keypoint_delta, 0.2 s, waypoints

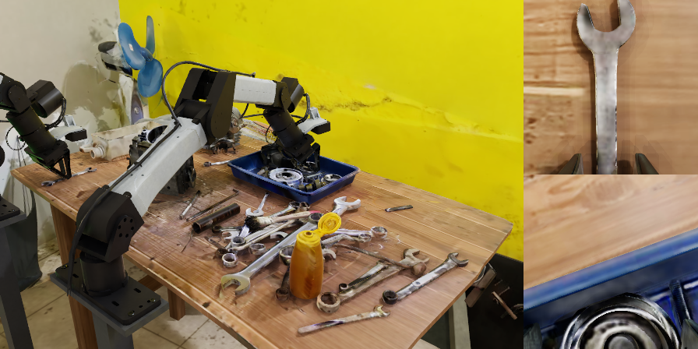R 126 437 1111, 51 82 25, 46 -1 -89, 69. L -496 443 1049, 26 91 31, 78 -1 -63, 26. Camera 463, 0 39 92, 100 -1 0

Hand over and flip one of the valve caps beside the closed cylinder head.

R505504497496502503500501495 L500500500503500497496500502
